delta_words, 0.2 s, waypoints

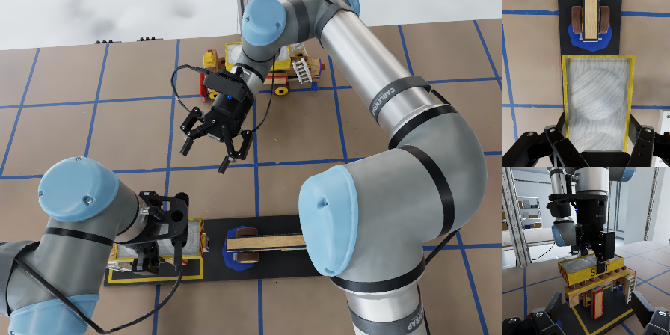R -139 605 271, -46 20 -86, -88 -1 47, 88. L -219 643 123, -1 100 0, 4 0 -100, 77. Camera 807, -5 92 40, 100 6 0

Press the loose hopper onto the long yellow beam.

R right 0 close 1 L right 1 away 3 tipaway 0 close 40
